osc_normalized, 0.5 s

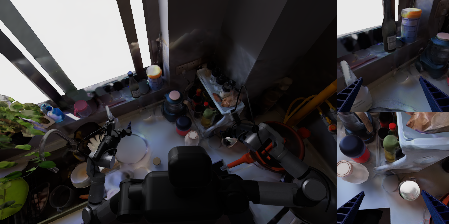R 349 -309 311, 57 17 -81, 30 -95 1, 103. L 440 319 301, 93 -25 -27, -26 -96 -1, 103. Camera -88 41 1352, 48 0 -88, -5 -100 -2

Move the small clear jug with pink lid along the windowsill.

[0.000, 0.000, 0.000, 0.000, 0.000, 0.000, -1.00, 0.059, 0.306, -0.002, -0.001, 0.012, 0.069, -1.00]
